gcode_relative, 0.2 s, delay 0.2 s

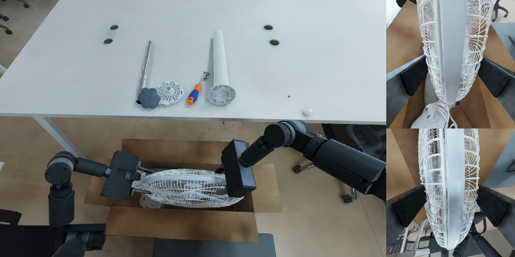R 360 -1 650, -14 35 -93, -99 -8 12, 70. L 365 265 587, -3 -77 -64, -100 7 -4, 70. Camera 179 80 1331, 51 3 -86, 4 -100 -1

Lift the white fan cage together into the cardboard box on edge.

T1 G91 G1 X0.6 Y0.3 Z-12.0 A0.3 B0.4 C0.2 S37.1
T2 G91 G1 X-0.7 Y-0.2 Z-12.4 A-0.3 B0.5 C-0.1 S32.7
